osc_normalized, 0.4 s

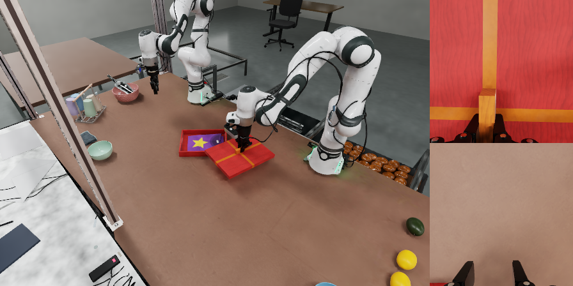R 369 -481 247, 0 1 -100, -69 -72 0, 40. L 308 185 126, 3 -1 -100, -20 -98 0, 15. Camera 1082 759 972, -54 -54 -64, -71 71 0

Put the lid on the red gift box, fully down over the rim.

[0.000, 0.000, 0.000, 0.000, 0.000, 0.000, 0.11, 0.011, -0.298, 0.000, 0.001, -0.002, -0.204, 1.00]
